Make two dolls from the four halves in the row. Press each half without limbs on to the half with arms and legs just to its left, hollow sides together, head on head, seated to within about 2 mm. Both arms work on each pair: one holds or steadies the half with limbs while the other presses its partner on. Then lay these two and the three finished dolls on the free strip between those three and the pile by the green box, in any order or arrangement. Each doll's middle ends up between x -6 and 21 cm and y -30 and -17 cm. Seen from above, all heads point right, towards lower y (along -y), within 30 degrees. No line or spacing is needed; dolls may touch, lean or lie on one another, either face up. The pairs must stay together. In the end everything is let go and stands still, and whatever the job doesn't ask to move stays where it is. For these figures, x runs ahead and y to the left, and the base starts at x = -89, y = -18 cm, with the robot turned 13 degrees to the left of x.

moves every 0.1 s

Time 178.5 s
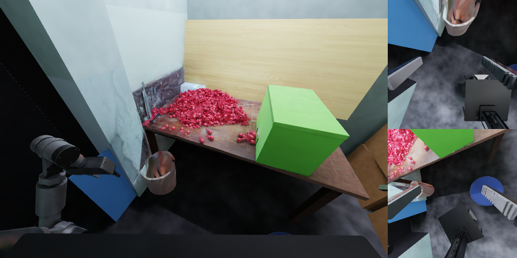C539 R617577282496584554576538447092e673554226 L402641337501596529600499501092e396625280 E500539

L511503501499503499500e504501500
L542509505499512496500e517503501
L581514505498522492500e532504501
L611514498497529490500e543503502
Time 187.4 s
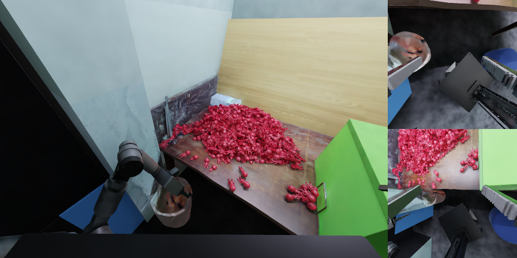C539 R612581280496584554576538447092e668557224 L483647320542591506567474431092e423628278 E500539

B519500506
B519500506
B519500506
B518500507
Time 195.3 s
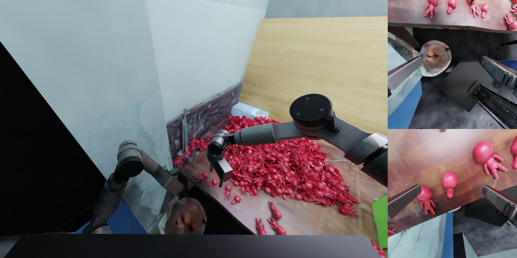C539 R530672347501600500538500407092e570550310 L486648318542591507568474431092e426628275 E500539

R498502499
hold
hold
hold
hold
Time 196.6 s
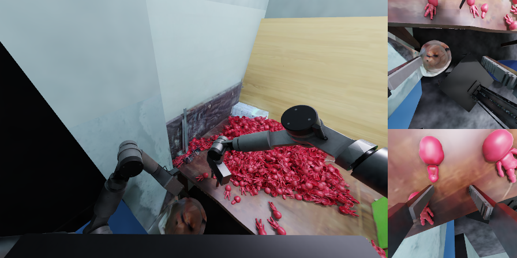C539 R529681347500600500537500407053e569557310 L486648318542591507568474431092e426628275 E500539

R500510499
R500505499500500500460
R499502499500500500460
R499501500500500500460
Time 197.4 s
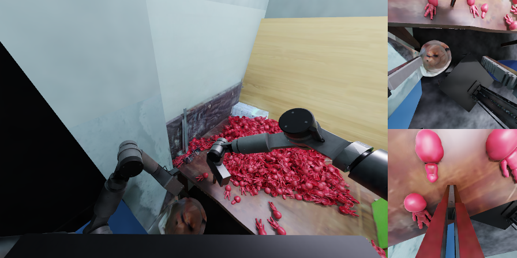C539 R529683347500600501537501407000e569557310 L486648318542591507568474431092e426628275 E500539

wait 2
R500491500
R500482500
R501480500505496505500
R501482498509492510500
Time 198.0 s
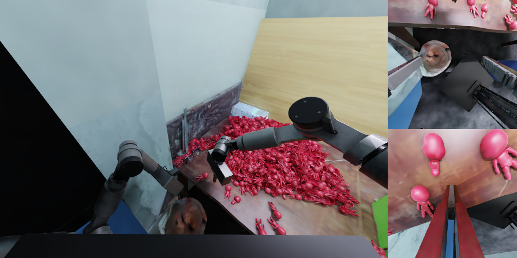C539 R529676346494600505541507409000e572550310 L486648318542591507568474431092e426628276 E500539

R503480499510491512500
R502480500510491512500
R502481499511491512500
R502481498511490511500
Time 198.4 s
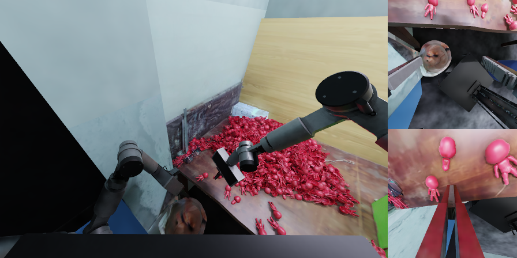C539 R530668346475595519549529418000e576534307 L486648318542591507568474431092e426628276 E500539

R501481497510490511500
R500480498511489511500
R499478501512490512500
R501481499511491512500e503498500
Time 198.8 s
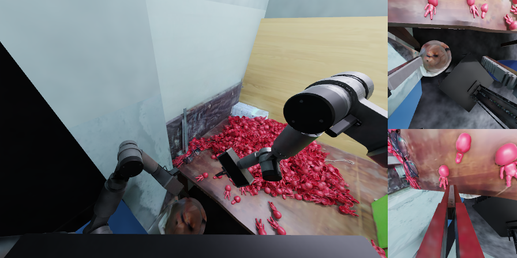C539 R530660345456585528555550433000e558527299 L486648318542591507568474431092e426628275 E500539

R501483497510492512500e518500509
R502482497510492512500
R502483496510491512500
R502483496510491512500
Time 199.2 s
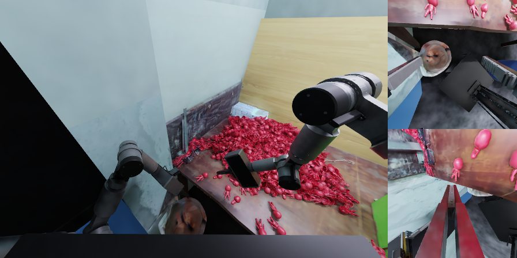C539 R530652343437571533552569450000e567528303 L486648318542591507568474431092e426628276 E500539

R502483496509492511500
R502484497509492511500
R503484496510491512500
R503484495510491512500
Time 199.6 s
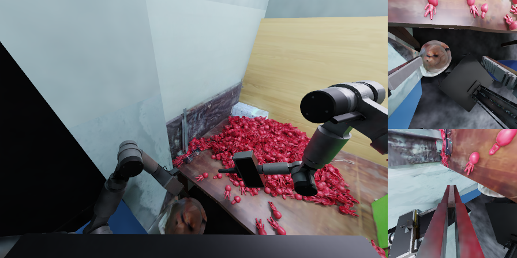C539 R531645341422554532545584468000e579534308 L486648318542591507568474431092e426628276 E500539

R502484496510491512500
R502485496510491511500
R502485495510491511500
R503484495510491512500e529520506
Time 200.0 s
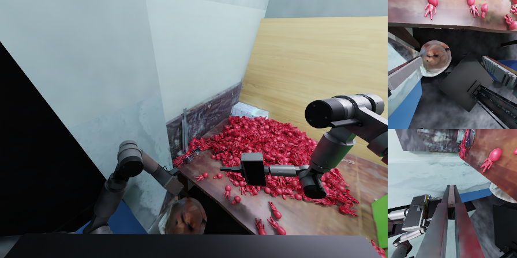C539 R531638339410535527533594488000e589542312 L486648318542591507568474431092e426628276 E500539

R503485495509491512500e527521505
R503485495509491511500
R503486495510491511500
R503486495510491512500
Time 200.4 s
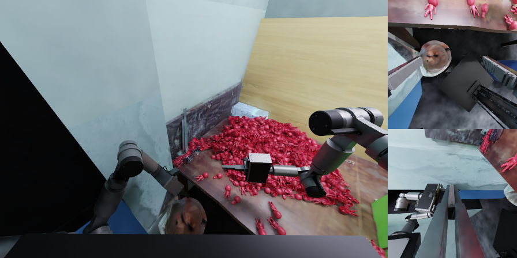C539 R532631337403515518516599506000e598551314 L486648318542591507568474431092e426628276 E500539

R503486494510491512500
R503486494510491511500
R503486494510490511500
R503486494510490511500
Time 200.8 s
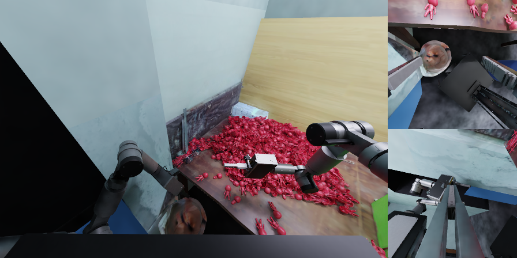C539 R533624335400496504497597522000e602560314 L486648318542591507568474431092e426628276 E500539

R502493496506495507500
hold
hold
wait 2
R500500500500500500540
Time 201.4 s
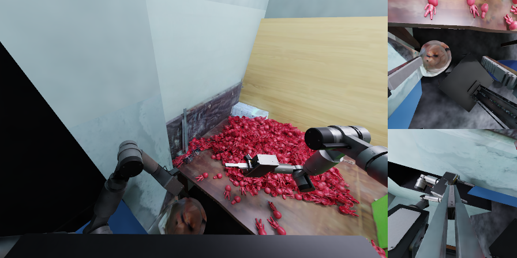C539 R533623334400492501493596525004e602564314 L486648318542591507568474431092e426628276 E500539

R500500500500500500540
R500500500500500500540
R500500500500500500530
R500501500500500500517
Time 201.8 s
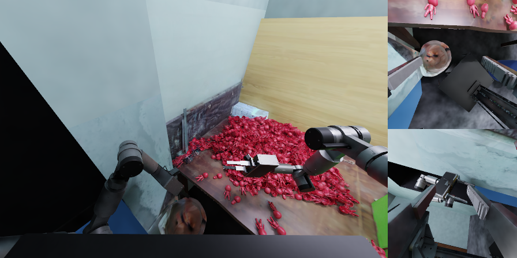C539 R533623334400492501493596525049e602564314 L486648318542591507568474431092e426628276 E500539

hold
hold
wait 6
R499501501e499499500
R497503504500501498500e499499500
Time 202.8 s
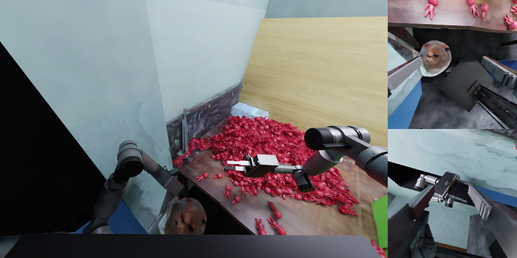C539 R533624335400493502494597525051e602564314 L486648318542591507568474431092e426628276 E500539

R495506507500502497500e498498500
R493509511500502496500e497499500
R492513515500503494500e496499500
R490515520501504493500e496498500
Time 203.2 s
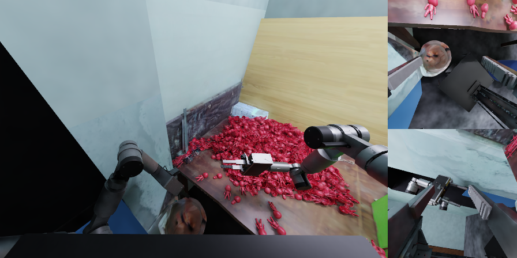C539 R530628340400500505501597526051e601563314 L486648318542591507568474431092e426628276 E500539

R489517523501505492500e495498500
R489519527500507492500e494497500
R489520530499508491500e493497500
R489521533499508490500e493496500
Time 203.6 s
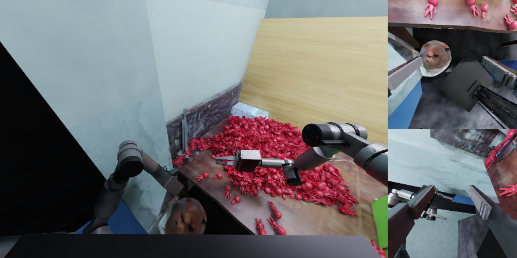C539 R526637352402513516517595524051e599561314 L486648318542591507568474431092e426628276 E500539

R490521536499509489500e492496500
R493521537498510489500e491495500
R494520540498511489500e491495500
R496520541497512489500e491495500
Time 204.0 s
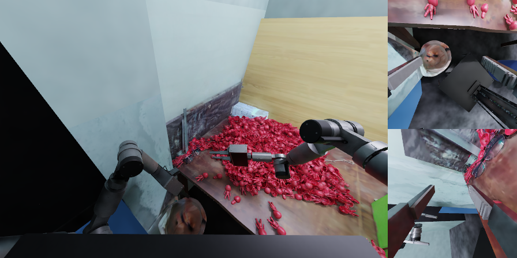C539 R523646368409530530536592517051e595559314 L486648318542591507568474431092e426628276 E500539

R499519540496513489500e490495500
R501519539495514489500e489494500
R504518538494515489500e489494500
R506517535493515490500e489494499
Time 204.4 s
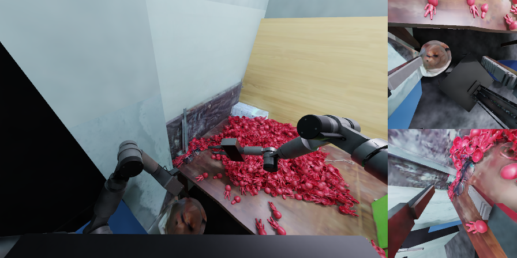C539 R525655387426549546554584498051e590556314 L486648318542591507568474431092e426628276 E500539

R508516531492516490500e489495499
R510515527492516490500e489494499
R511513522491516491500e489494499
R512513516489516492500e489494498
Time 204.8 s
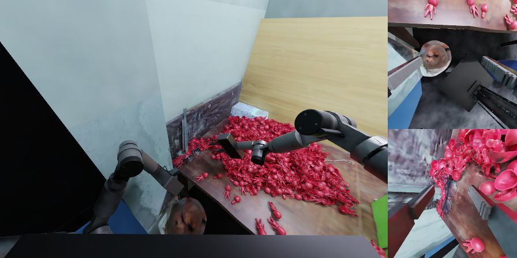C539 R530661396446565553562574472051e586554313 L486648318542591507568474431092e426628276 E500539

R512512509489515493500e489494498
R512512504488515492500e488494498
R511511498487515493500e488494498
R511509492488514493500e489494497
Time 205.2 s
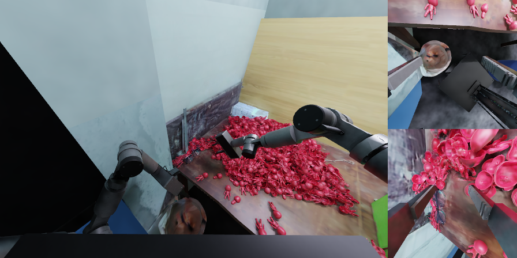C539 R535666396464578551560561449051e582552313 L486648318542591507568474431092e426628276 E500539

R510508487487514493500e486493497
R507507482486514494500e487494497
R505505478486512495500e489494497
R504503474486511495500e490494497
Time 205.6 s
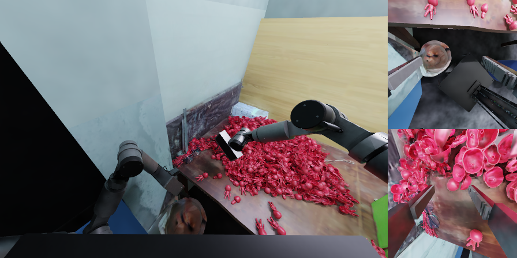C539 R539669387482591537552540425051e577549311 L486648318542591507568474431092e426628276 E500539

R503501471487510495500e491495497
R502500470487509495500e492495497
R500499469487509495500e491497497
R499498469488508496500e492497497
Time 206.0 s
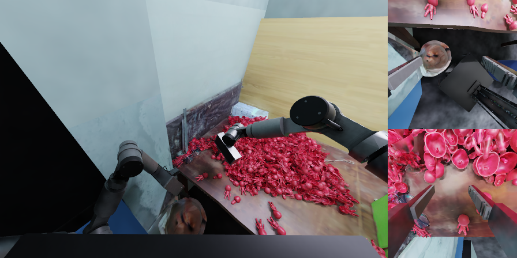C539 R540668375492597522544524413051e574547310 L486648318542591507568474431092e426628276 E500539

R499496471489506496500e493496497
R499495472490505496500e493497497
R498495474491505497500e494497498
R498495477492504498500e495498498
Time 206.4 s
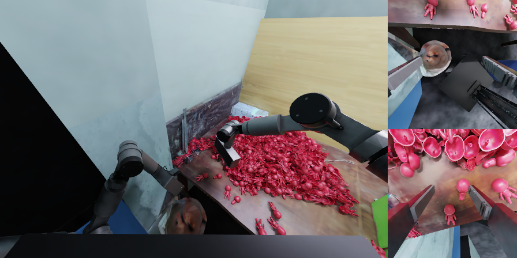C539 R539666363498600508538508408051e571545309 L486648318542591507568474431092e426628276 E500539

R498495481493503498500e496498498
R498496485495502498500e497500499
R499497489496502499500e498499499
R500498494e498500499
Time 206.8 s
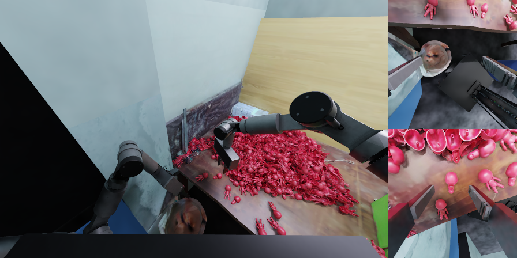C539 R538665357500600501535501406051e570545309 L486648318542591507568474431092e426628276 E500539

R499499498e499500500
R499500499
hold
hold
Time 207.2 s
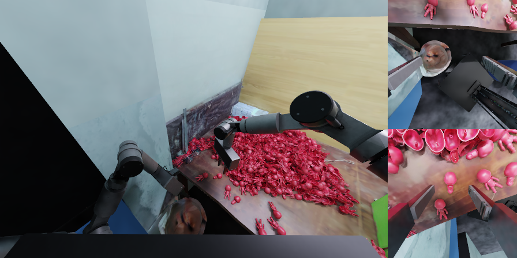C539 R539664357500600500535500406051e570545309 L486648318542591507568474431092e426628276 E500539

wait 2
R499509501e499510502
R498524503e500526504
R498528502500501500500e500530504
R499516500e500517502
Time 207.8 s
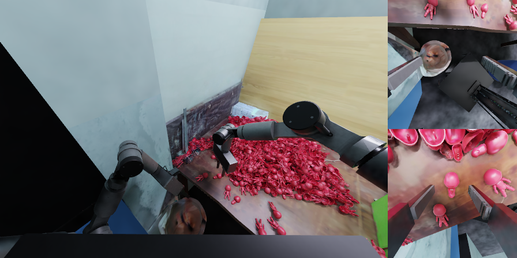C539 R538672358500600501534501406051e570552310 L486648318542591507568474431092e426628276 E500539

R500504500
R500500500
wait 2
R500506500
R499512500499500499500
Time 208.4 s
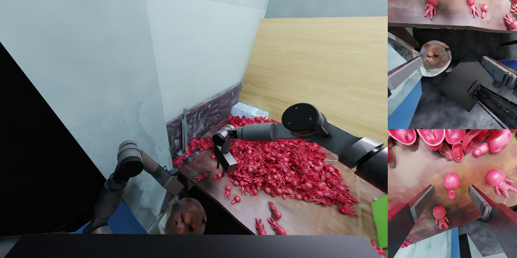C539 R538674358500600501534501406051e570554310 L486648318542591507568474431092e426628276 E500539

R499514499
R500514498
R500514499
R500513500
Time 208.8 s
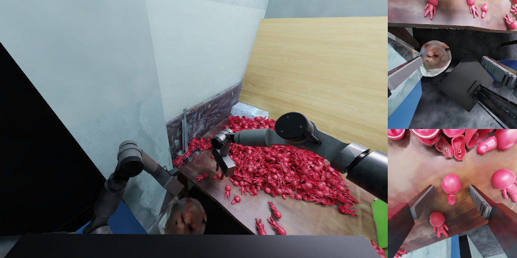C539 R538680358501600500534500406051e568560310 L486648318542591507568474431092e426628276 E500539

R500511500
R500510499
R500505499500500500460
R499501500500500500460
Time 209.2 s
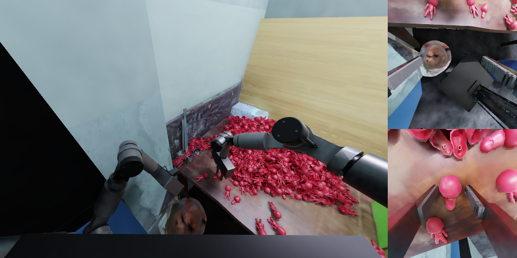C539 R538683357501600500534500406035e568563310 L486648318542591507568474431092e426628276 E500539

R499500500500500500460
R500500500500500500471
R501500500500500500471
R500500500500500500471
R499492500
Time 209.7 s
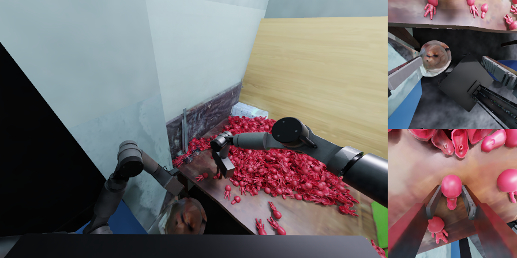C539 R537682358501600500534500406030e569561310 L486648318542591507568474431092e426628276 E500539

R500482500
R500481498505496505490
R499483496509492510490
R499484494510491512490
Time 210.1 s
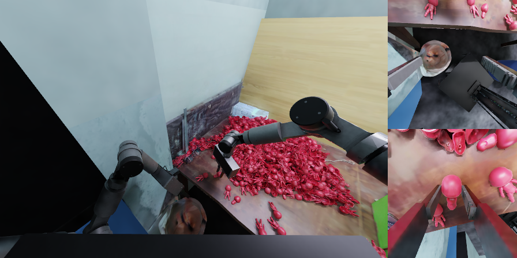C539 R536674356488599510542514410030e576546310 L486648318542591507568474431092e426628276 E500539

R501482497511491512490
R499484494510491511490
R500483495510491511490
R500483494511491512490
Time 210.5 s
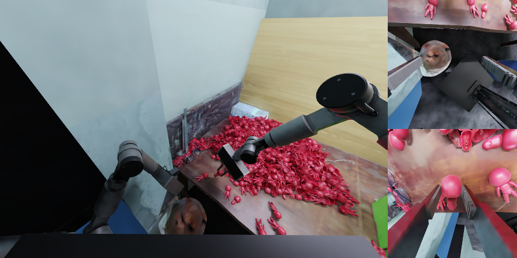C539 R536668354472594521548532419029e581535309 L486648318542591507568474431092e426628276 E500539

R500483495511491512490
R499484494510491511490
R499485494510491511490
R499484493511491511490
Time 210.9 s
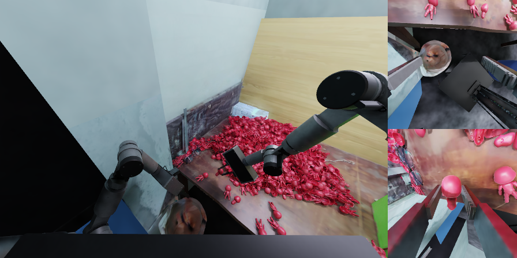C539 R536661351453583530552553433029e581529307 L486648318542591507568474431092e426628276 E500539

R499485494510491511490
R499485493510491512490
R500485493510492512490
R500486493510492512490
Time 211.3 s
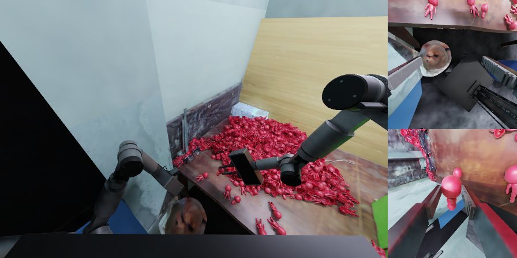C539 R535654348435568534549571450029e588532308 L486648318542591507568474431092e426628276 E500539

R499486493510491511490
R500486492510491511490
R500486492510491512490
R500487492509491512490
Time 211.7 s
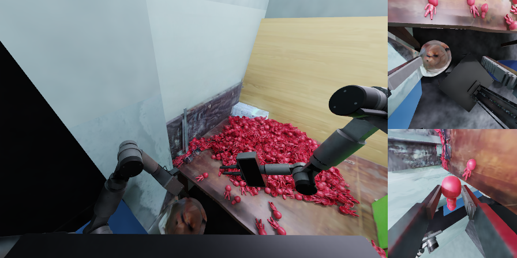C539 R534648345420551533541586469029e600539311 L486648318542591507568474431092e426628276 E500539

R501487492509492511490
R500486491510491511490
R500487491510491511490
R500487491510491512490
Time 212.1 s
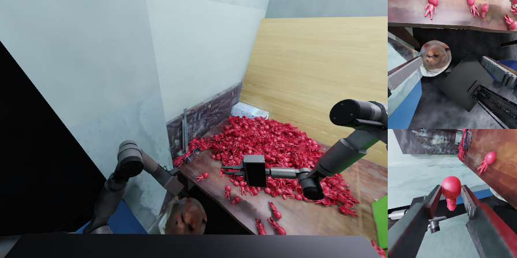C539 R534642341409531527529595488029e608548311 L486648318542591507568474431092e426628276 E500539

R500487491510491512490
R500488491510491511490
R500488490510491511490
R500488490510491512490
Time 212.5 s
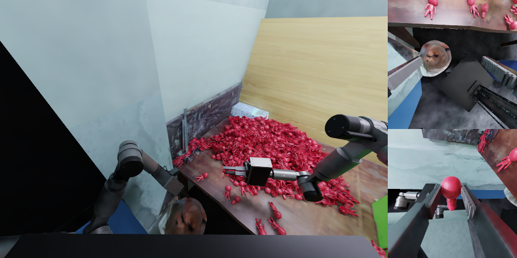C539 R534636337402511517513599506029e612559312 L486648318542591507568474431092e426628276 E500539

R500488490510491512490
R501488491510491511490
R500488491510491511490
R500494494506495506490
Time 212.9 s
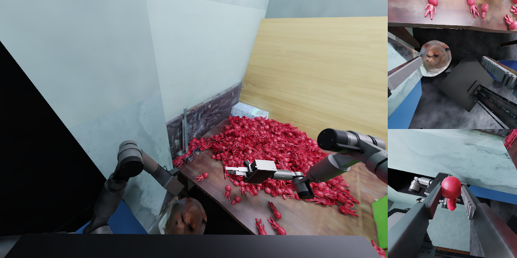C539 R534631333400494504495598521029e613569311 L486648318542591507568474431092e426628276 E500539

R500499497
hold
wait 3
B498498494
B497495489
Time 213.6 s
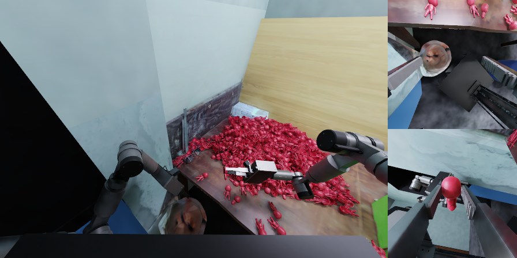C539 R534631333400494505495598521029e614570310 L486648318542591506568474431092e427628276 E500539

B495493484
B494491481
B493491481
B493491481
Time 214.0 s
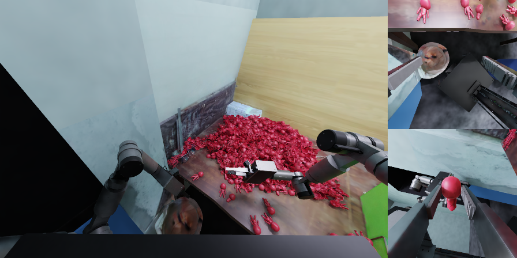C538 R541628337400494505495598521029e620567314 L493645322542591506567474431092e434625280 E500539

B493491481
B493491480
B493491480
B493491480
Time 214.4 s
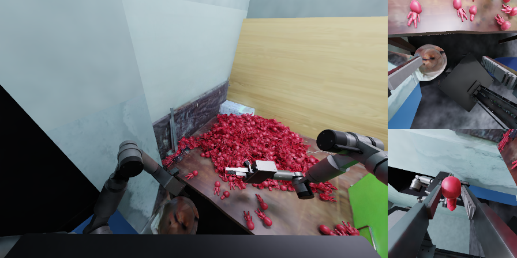C538 R536626335400494505495598521029e615564312 L488643320542591506567474431092e429623278 E500539

B493491480
B493491480
B493490480
B493490480
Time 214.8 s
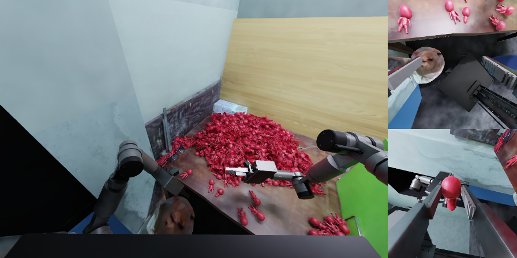C539 R536627336400494506495598521029e615565313 L488643322542591506567474430092e428624280 E500539

B493490481
B493491481
B493491481
B494491480
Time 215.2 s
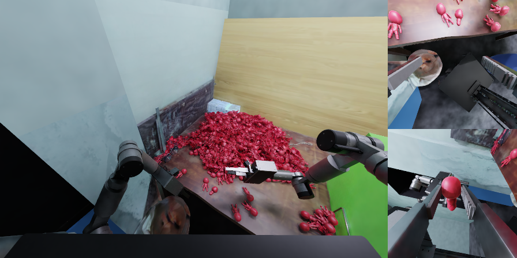C539 R532627336400494505495598521029e611565313 L484643322542591506567474431092e425624279 E500539

B494491480
B493490480
B493490480
B495493486
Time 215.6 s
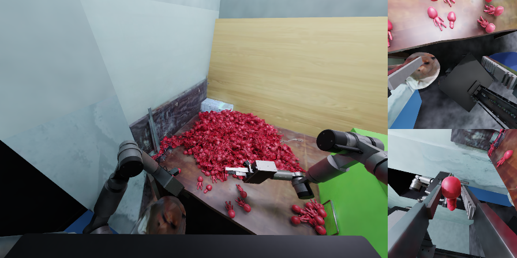C539 R538625339400494504494598521029e617564318 L490642324542591507568474432092e430623281 E500539

B497496492
hold
hold
hold
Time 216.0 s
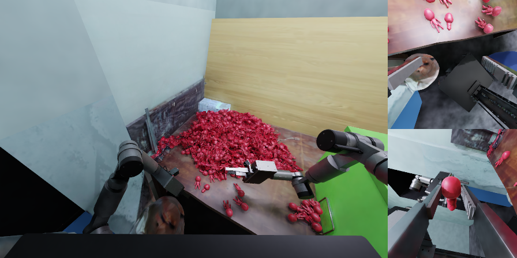C539 R536626335400494504495598521029e615565313 L488643320542591507568474431092e429623278 E500539

hold
L500502502e499500501
L501505508501502502500e498497505
L503510517502503504500e497494511
L503514525502503505500e496491515
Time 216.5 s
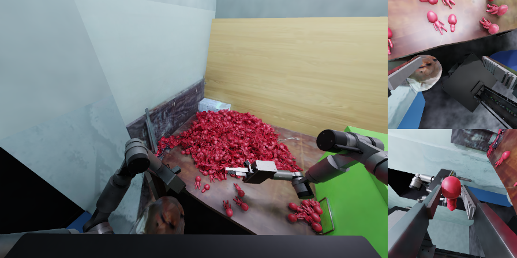C539 R536626335400494504495598521029e615565313 L489646325539592507567477429092e428621280 E500539

L502518532502504506500e495488519
L499521537503504507500e495485521
L495523541503504507500e494483522
L490523543503503507500e494481523
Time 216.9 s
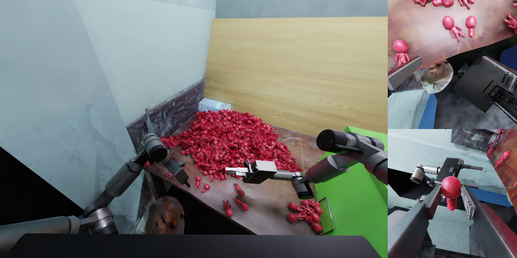C539 R536626335400494504495598521029e615565313 L488656341529595508564487424092e425615289 E500539

L485523546503502508500e494480523
L481522543502502507500e495479521
L479518541502501506500e494480520
L477515537502500506500e495481517
